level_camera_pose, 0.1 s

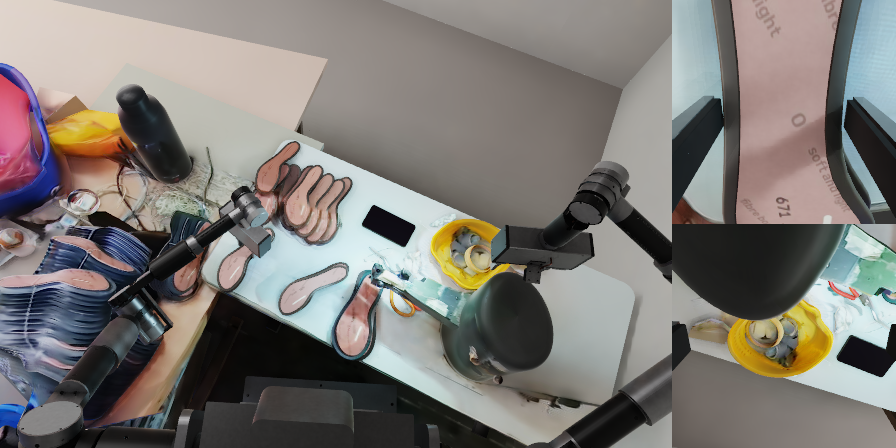R 389 930 301, 0 100 1, -100 0 10, 82. L -234 1314 478, -10 99 -10, 75 0 -66, 50. Camera 1356, 2 92 39, 100 -2 0
R597732325500600501400500510082 L442829370490599490575500434050

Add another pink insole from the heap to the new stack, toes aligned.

L441829369491599489575500434039
